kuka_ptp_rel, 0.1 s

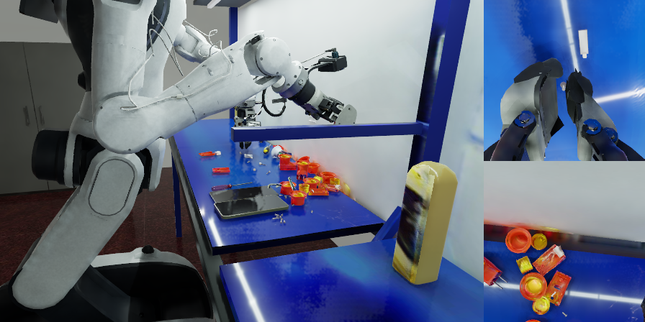R joints -89 -73 91 -126 -75 2 64, 460 -259 190, 81 8 -59, 12 -99 3, 120. L joints 22 -48 3 -95 44 -40 -61, 357 194 24, 0 0 -100, -98 19 0, 3. Camera 29 -947 324, 26 92 -29, 96 -27 1

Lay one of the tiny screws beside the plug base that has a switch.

L: PTP_REL {A1 0.15, A2 -0.07, A3 0.07, A4 0.13, A5 0.12, A6 0.04, A7 0.10}
L: GRIP(0.0)
